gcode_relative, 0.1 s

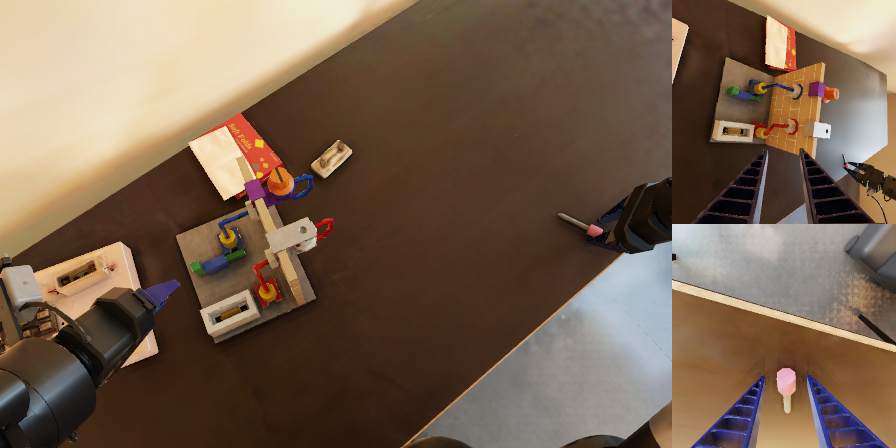R 276 -546 15, 14 9 -99, -55 83 0, 43. L 381 114 252, 52 -49 -70, 17 -74 65, 34. Camera 191 -20 810, 32 -14 -94, -39 -92 0

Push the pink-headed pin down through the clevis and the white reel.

T1 G91 G1 X0.0 Y0.0 Z0.0 A0.0 B0.0 C0.0 S37.6
T2 G91 G1 X0.0 Y0.0 Z0.0 A0.0 B0.0 C0.0 S34.1
